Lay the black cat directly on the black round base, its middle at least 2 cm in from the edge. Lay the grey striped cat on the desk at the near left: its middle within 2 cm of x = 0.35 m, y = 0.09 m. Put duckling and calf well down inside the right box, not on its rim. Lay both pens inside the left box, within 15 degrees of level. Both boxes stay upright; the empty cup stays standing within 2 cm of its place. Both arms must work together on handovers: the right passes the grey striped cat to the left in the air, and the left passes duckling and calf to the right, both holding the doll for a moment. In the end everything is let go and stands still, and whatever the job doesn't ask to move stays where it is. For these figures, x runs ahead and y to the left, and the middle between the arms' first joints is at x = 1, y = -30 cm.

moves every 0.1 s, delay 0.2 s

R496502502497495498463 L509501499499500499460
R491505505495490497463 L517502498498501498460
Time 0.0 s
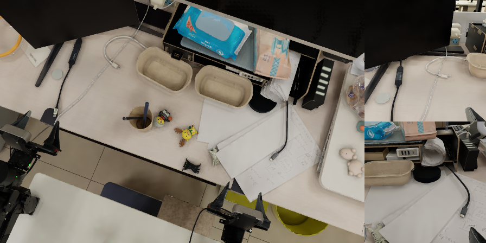C577 R547728257530514594594508468089 L406723307535508593594492466090

R483506509491481494477 L522500498498500497461
R478504511489475491495 L525499499498499497480
R475504513489471489500 L528498499498499496493
R473505513488469488500 L529495499498499495500
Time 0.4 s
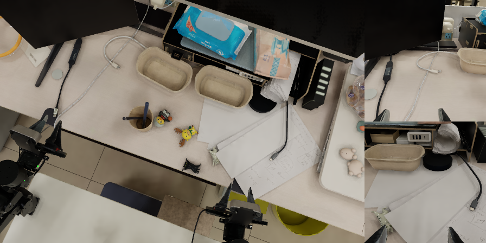C577 R543732259517525595598503481053 L413726306537513592593491464041

R474505513488468488500 L531493498499499493500
R475506512487468488500 L533494498498499493500
R475510510486468489500 L536495497497499493500
R475511508486468489500 L539495497497499493500
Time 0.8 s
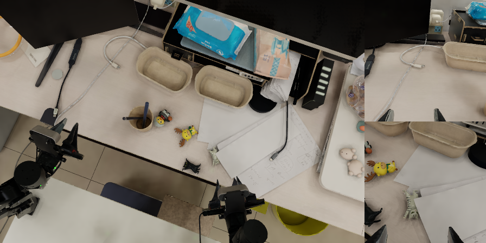C577 R534736264485543589598492520053 L426728304539517591592487463037

R475512507486468489500 L545498496496500492500
R475512507486468490500 L550499496495500492500
R474512506485468490500 L547499495495501492500
R475512505485469491500 L541499496495500493500
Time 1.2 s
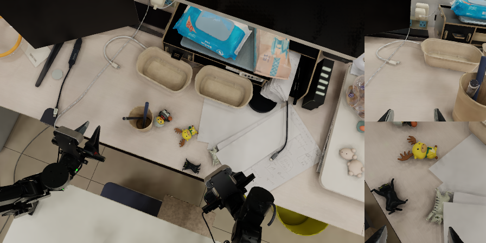C577 R526740269460563567580489558053 L443729302541521589591481463037

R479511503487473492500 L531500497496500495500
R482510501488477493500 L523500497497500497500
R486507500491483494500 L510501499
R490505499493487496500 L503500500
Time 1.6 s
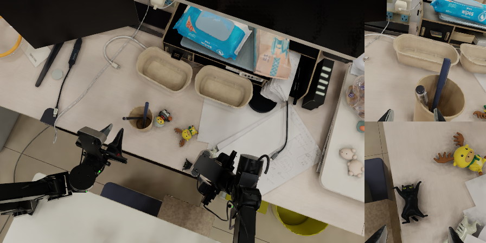C577 R517745272448577536552495585053 L458729300544524587589473463037

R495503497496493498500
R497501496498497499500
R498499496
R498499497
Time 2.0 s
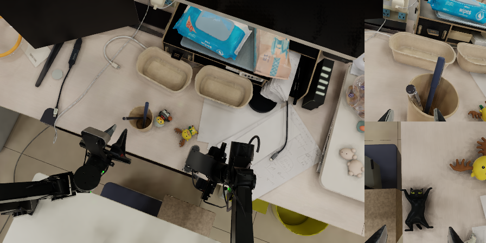C577 R514747273448582524540499592053 L459729300544524586589472463037

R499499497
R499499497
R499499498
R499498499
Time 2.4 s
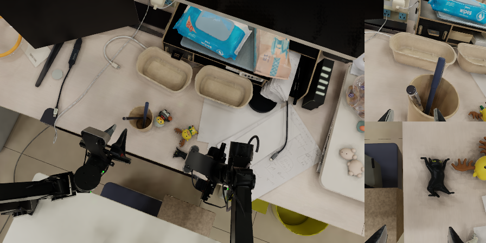C577 R514747273448582523539499592053 L459729300544524587589472463037

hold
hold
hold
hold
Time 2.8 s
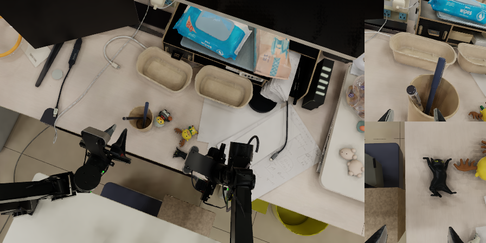C577 R514747272448582522539500592053 L459729300543524587589472463037

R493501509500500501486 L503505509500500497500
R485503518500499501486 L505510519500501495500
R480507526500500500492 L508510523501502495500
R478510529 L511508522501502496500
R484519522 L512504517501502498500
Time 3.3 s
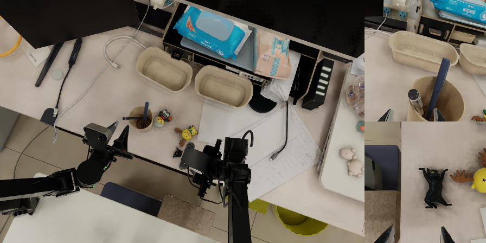C577 R510747276447582522537500593040 L460732305544524587588469464037

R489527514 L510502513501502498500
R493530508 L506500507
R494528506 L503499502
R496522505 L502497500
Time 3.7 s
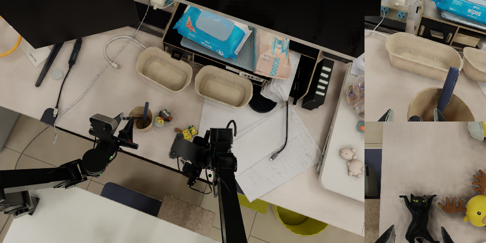C577 R504754283447582521537500593039 L464735311544523587587468464037

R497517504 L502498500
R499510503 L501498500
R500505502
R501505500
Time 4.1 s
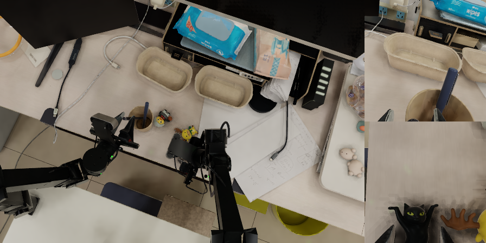C577 R502761284447582522537499593039 L464735311545522587587467463037

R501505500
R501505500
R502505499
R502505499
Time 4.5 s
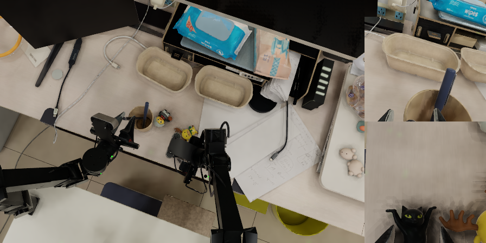C577 R502761285447582523538499593039 L464735311545522586587467463037

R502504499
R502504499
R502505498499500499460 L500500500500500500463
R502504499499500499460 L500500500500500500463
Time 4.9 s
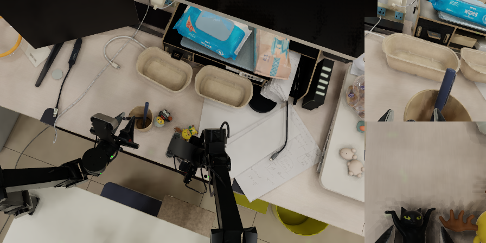C577 R502761285446581523538499593039 L464735311546522586587467463037

R503504500499500498475 L500500500500500500479
R504504499499500498478 L500500500500500500492
R504504498499500498478 L500500500500500500492
R504504498499500498479 L500500500500500500492
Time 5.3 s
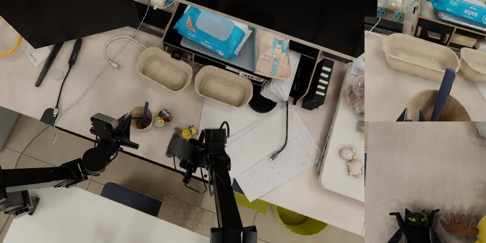C577 R501761285445580523537500593022 L464735311546522586587467462009

R504504498
R503504498
R504492497 L496488498
R506480496 L492476496
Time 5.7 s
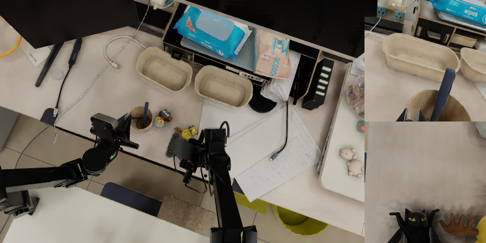C577 R501761285445580523537499593022 L464735311546522586587467462009

R518470502499509499490 L488465494
R526462512502517502490 L485461492
R537473519503526503490 L485458494498499502492
R542485523503532503490 L487459496496499503492
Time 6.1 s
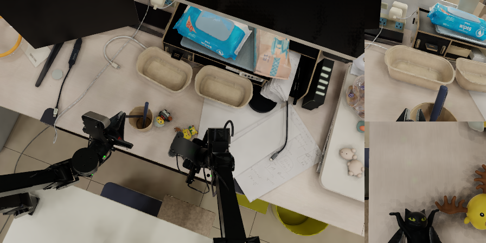C577 R506756285450583525543499590021 L461723310546520586586466462009

R544491525504535503490 L496465508490497500492
R544490527505536503490 L504471520484495497492
R544488528506536503490 L510477529479494495492
R545488528506536503490 L514481532476494493492
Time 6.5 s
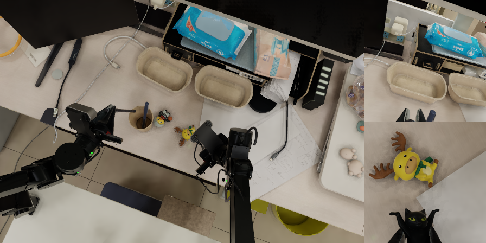C577 R523752292464582545576498565021 L458705311544524586586462466009

R546488527506536503490 L516487533474493492492
R546488527506537504490 L516492533473492491492
R546488527506536503490 L516507534470491490492
R547487528507536503490 L516518535467490488492
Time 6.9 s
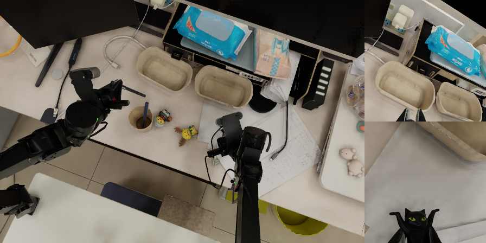C577 R541751301488580559597497524021 L465694325541543580583446487009

R543488525507532502490 L517534533465489488492
R538488522506528502490 L516543531465489487492
R529489518505520502490 L516554528465489487492
R522490514505515501490 L516559527465489486492
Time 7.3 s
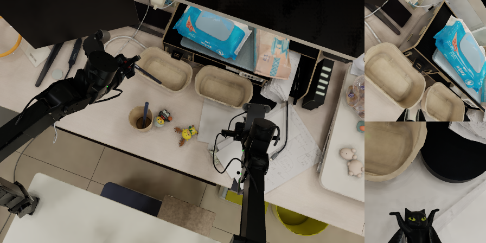C577 R557749309513577562598498482021 L472701340539567564574436521009

R511492508504508501490 L516562526465488486492
R505492506503504501490 L516562525465488486492
R502491506503501500490 L515559522469490488492
R501492505 L513557519471491489492
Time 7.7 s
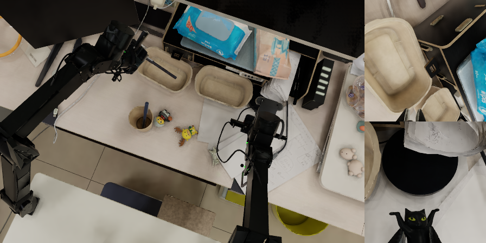C577 R564749312523576560594499465021 L478724353544582537557443558009

R501493504 L508548510481494493492
R501493504 L504542500488497496492
R500494503 L504530499496498498492
R500495503 L506525499
